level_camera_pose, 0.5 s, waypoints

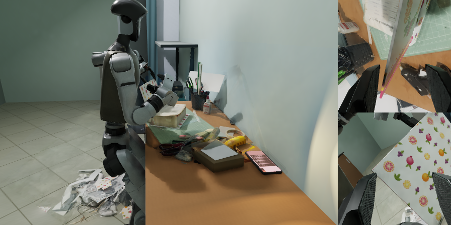R -76 238 1039, -46 -2 89, 76 51 40, 53. L -100 246 1246, 56 82 -11, -82 56 5, 44. Camera 430, 0 32 95, 100 0 0
R481560510454498589576551540053 L475561561556582489418556505044

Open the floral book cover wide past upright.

L465567564558581491419558497044
